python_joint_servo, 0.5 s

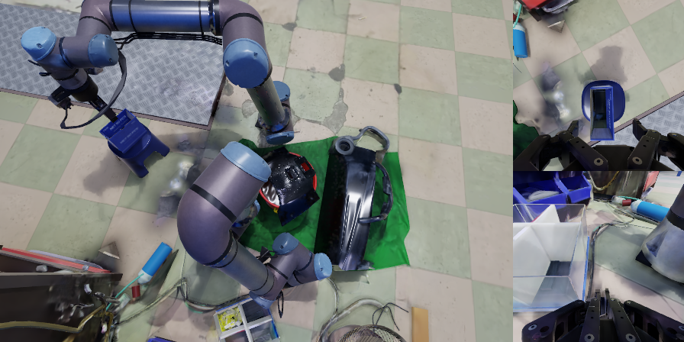R joints 74 -87 146 -120 -124 -45, 195 -396 17, -53 -43 -73, -63 77 0, 9. L joints -65 -73 69 -86 -90 135, -498 -57 335, 1 0 -100, -95 32 -1, 88. Camera 171 -354 1132, -13 33 -94, 93 35 0
right.servo_j([1.296, -1.517, 2.547, -2.097, -2.163, -0.790])
right.gripper.move(0.009)
left.servo_j([-1.137, -1.278, 1.203, -1.499, -1.564, 2.351])
left.gripper.move(0.088)

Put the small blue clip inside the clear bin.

right.servo_j([1.333, -1.526, 2.517, -2.084, -2.110, -0.774])
right.gripper.move(0.008)
left.servo_j([-1.137, -1.278, 1.204, -1.499, -1.564, 2.351])
